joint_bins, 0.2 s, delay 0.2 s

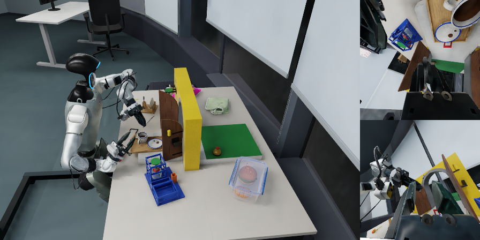R joints 2 -49 46 -9 91 -73 53, 218 -165 182, 64 37 68, 71 -61 -34, 28. L joints -107 37 -73 -19 25 -3 -66, 275 -89 189, 50 -45 -74, 34 89 -31, 8. Camera 367 -1108 909, 6 82 -57, 100 -8 0

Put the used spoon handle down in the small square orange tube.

129 129 126 128 127 129 128 87 119 124 121 129 141 113 129 0
